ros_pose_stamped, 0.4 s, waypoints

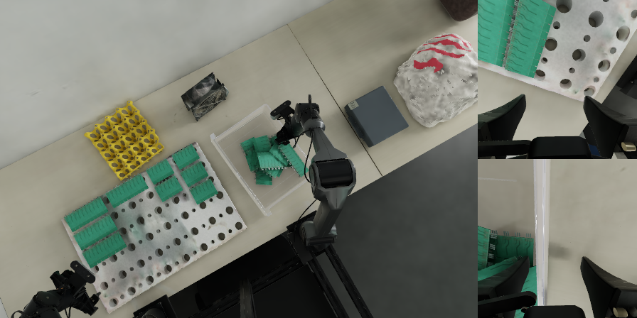R 330 -414 27, -4 9 -100, 15 -98 -9, 72. L 203 407 128, -1 0 -100, -93 -38 1, 82. Camera 194 -121 1111, 13 -8 -99, -48 -88 0
right_pose: {position: {x: 0.3301, y: -0.4144, z: 0.0268}, orientation: {x: -0.996, y: -0.077, z: 0.017, w: 0.046}}
right_gripper: {position: 0.0723}
left_pose: {position: {x: 0.2028, y: 0.4072, z: 0.1275}, orientation: {x: 0.830, y: -0.558, z: -0.005, w: 0.004}}
left_gripper: {position: 0.0817}

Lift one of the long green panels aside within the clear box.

right_pose: {position: {x: 0.3394, y: -0.4152, z: 0.0777}, orientation: {x: -0.996, y: -0.074, z: 0.013, w: 0.047}}
right_gripper: {position: 0.0729}
left_pose: {position: {x: 0.2026, y: 0.4073, z: 0.1278}, orientation: {x: 0.829, y: -0.560, z: -0.006, w: 0.004}}
left_gripper: {position: 0.0816}
